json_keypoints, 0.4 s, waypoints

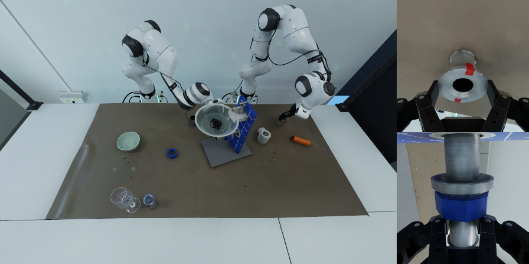R 551 123 159, 91 34 -25, 24 8 97, 37. L 339 579 71, -30 -10 -95, 35 -94 -1, 72. Camera 1044 -33 878, -59 3 -81, 2 100 2
{"right": {"points": [442.5, 82.3, 189.0, 544.5, 120.8, 131.4, 558.1, 125.2, 186.3]}, "left": {"points": [374.2, 590.9, 184.9, 354.9, 535.5, 70.6, 322.7, 621.7, 71.3]}}

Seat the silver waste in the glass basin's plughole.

{"right": {"points": [442.9, 97.5, 185.8, 549.5, 136.9, 145.8, 554.3, 138.4, 165.1]}, "left": {"points": [374.3, 590.9, 184.9, 347.9, 554.4, 70.8, 329.8, 602.9, 71.1]}}
